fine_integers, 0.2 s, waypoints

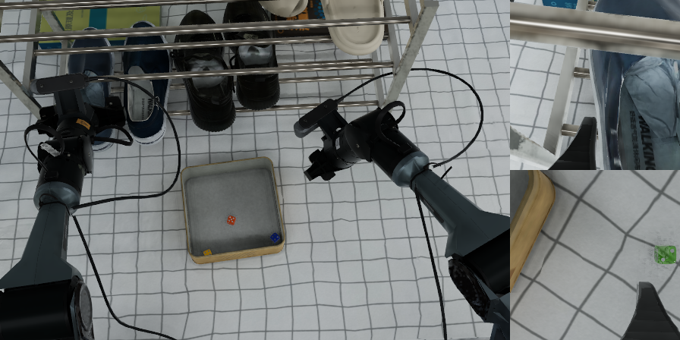R 397 -64 74, 20 16 -97, 60 -80 -1, 44. L 472 371 153, 73 13 -67, 17 -99 0, 82. Camera 12 74 1013, 36 0 -93, -1 -100 0
39714,-6393,7380,-28730,-9504,-3703,4430,47158,37061,15302,-27925,-2383,-12475,8209

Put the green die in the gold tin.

39715,-6389,7384,-28729,-9504,-3703,4458,42308,36249,18023,-28031,-2344,-12231,8332
